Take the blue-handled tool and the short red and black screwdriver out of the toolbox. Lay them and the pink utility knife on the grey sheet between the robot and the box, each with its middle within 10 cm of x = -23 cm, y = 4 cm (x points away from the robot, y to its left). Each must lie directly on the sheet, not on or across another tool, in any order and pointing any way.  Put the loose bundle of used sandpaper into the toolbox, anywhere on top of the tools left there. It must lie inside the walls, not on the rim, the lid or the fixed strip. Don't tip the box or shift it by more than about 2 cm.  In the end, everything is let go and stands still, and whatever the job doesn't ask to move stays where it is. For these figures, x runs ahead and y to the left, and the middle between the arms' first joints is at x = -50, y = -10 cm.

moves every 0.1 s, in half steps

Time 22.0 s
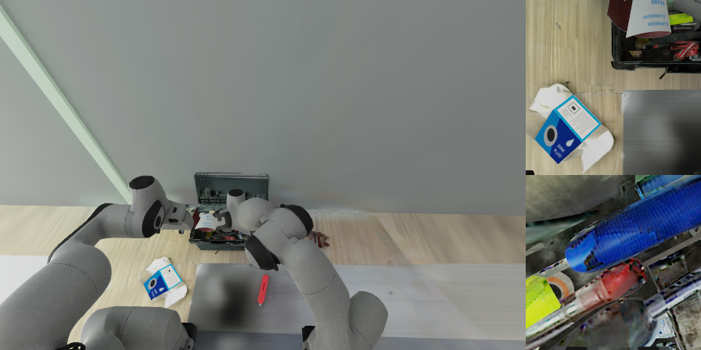C548 R469786398493598482590498456023e516659330 L415707358500600497600500498077e414618245

R500512500497502501495
R501508507499502502495
R500506509499502502495
R499506511499502502495
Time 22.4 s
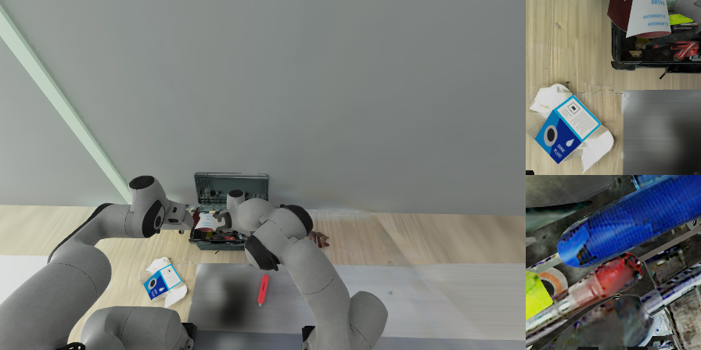C548 R469787397493598482590498456009e516659330 L415707358500600497600500498077e414618245

R499506511499502502495
R499506511499502502495
R499506511499502502495
R497506510
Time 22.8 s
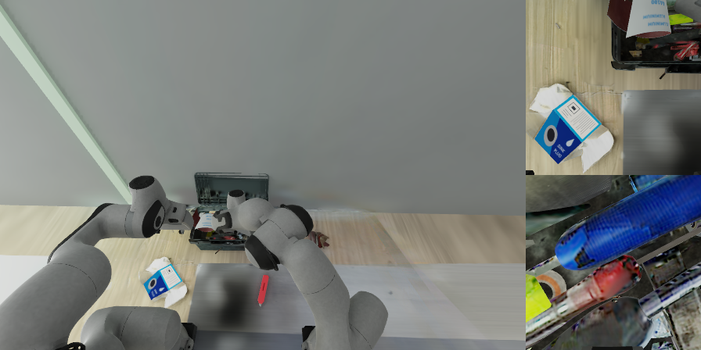C548 R470787398493598482589498455000e516659330 L415707358500600497600500498077e414618245

R495506509
R493504505
R492502503
R493502501
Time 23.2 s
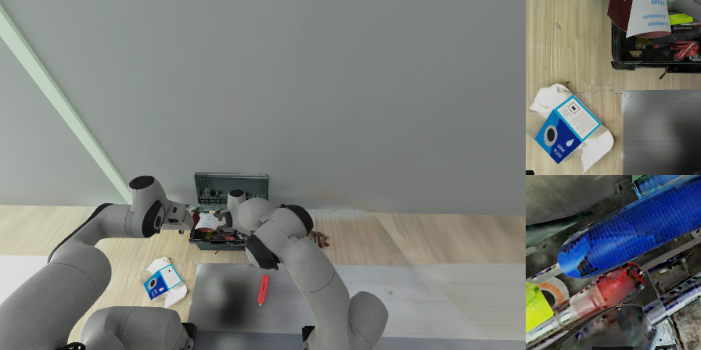C548 R469788399493598482589498455000e516660330 L415707358500600497600500498077e414618245

hold
hold
hold
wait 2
R497498494498500504533
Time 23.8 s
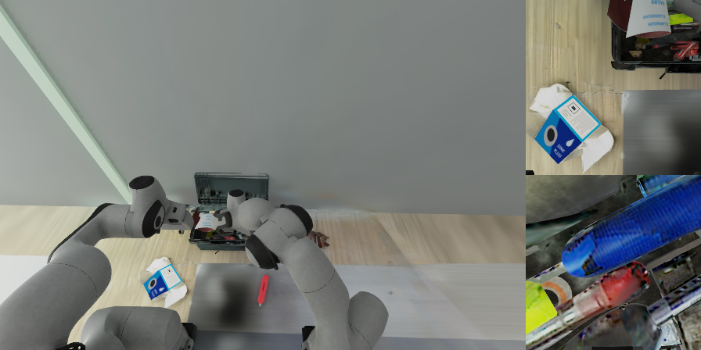C548 R469788399492598481589498455005e516660331 L415707358500600497600500498077e414618245

R493496487495502506533
R493496487495502506523
R493500487494502508515
R493502487493504510512
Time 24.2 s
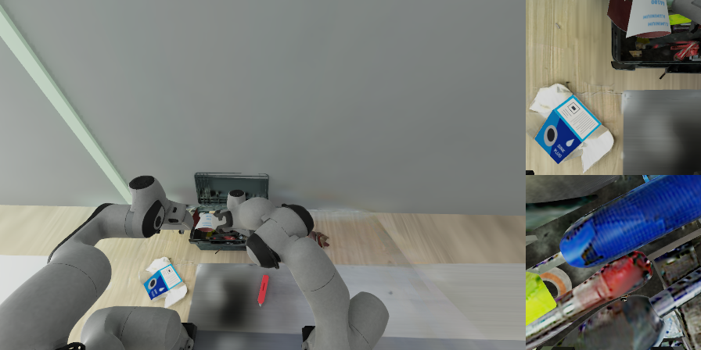C548 R468788397491597479589499454041e517660331 L415707358500600497600500498077e414618245

R492506485492504511509
R490508484492504511500
R494508486494502511500
R497506489496498507500
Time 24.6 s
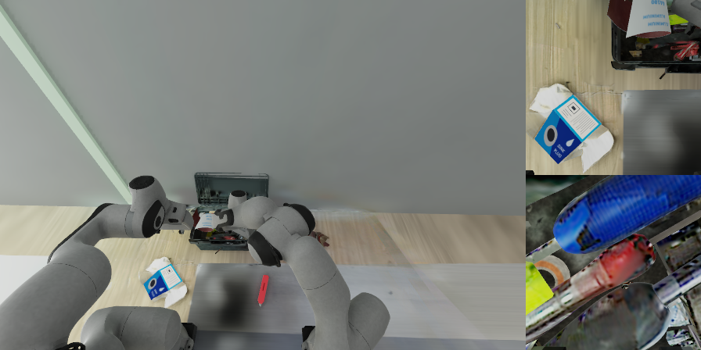C548 R467789396487596476587500451045e518661332 L415707358500600497600500498077e414618245

R499504493499498506500
R500502496499496506500
R500502496499496506500
R500502496499496506500
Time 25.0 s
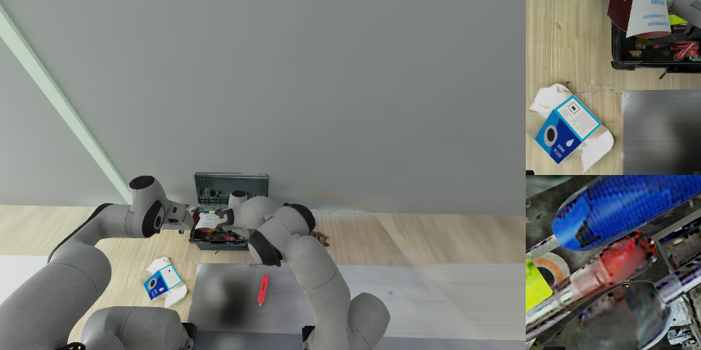C548 R467789396486596475587500452045e519661333 L415707358500600497600500498077e414618245

R500502496
R502502496
hold
hold
